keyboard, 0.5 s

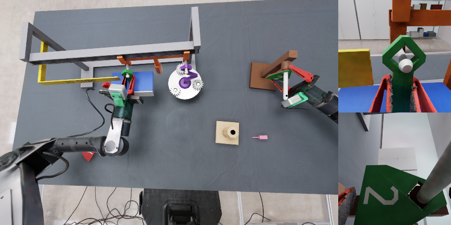R 376 573 221, -76 3 65, 0 -100 5, 97. L -170 510 196, 12 8 99, 99 1 -12, 19. Camera 717, -7 99 15, 100 7 0

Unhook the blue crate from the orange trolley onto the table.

L> s13 x17
